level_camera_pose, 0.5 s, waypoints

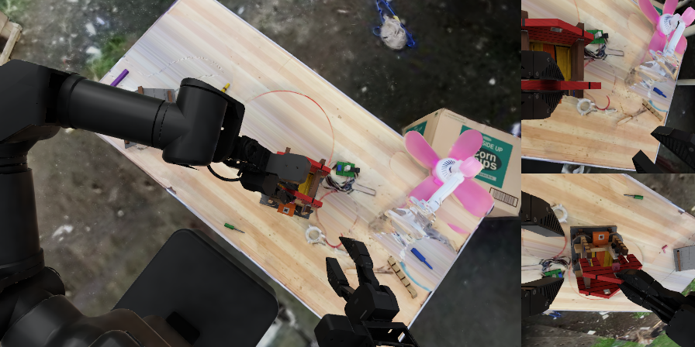R 172 711 -46, -19 74 64, 37 -55 75, 57. L 70 746 89, 47 87 -16, -33 0 -95, 12. Camera 985, 0 98 18, 100 0 0
R543678238481574564537445575057 L517687272547587484467500405012

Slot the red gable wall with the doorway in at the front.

R543678238481574564537445575058 L518689272546587484467500406000
